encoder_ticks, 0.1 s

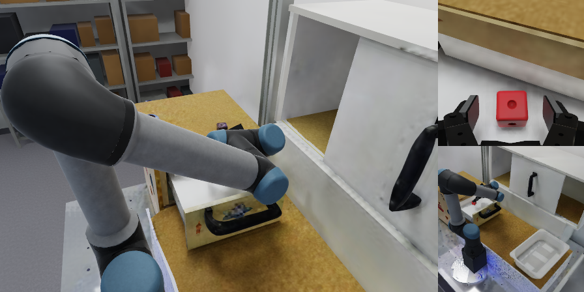R joints -173 -94 129 -111 -47 -110, 311 341 176, -25 66 -71, 93 36 0, 58. Camera 40 -358 768, 30 77 -57, 93 -37 0
74,984,3512,785,1516,795,58

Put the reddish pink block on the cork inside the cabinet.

84,1001,3525,745,1519,806,58
